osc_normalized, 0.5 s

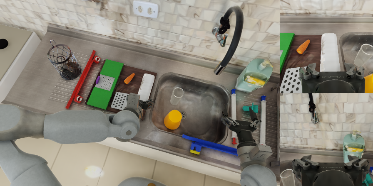R 540 -215 304, 96 15 -24, 16 -99 -1, 102. L 524 186 191, 70 -3 -71, -2 -100 3, 82. Camera 173 102 1025, 40 11 -91, 27 -96 0

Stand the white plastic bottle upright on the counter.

[0.000, 0.000, 0.000, 0.000, 0.000, 0.000, -1.00, 0.054, -0.007, -0.093, 0.008, -0.010, 0.008, -0.61]
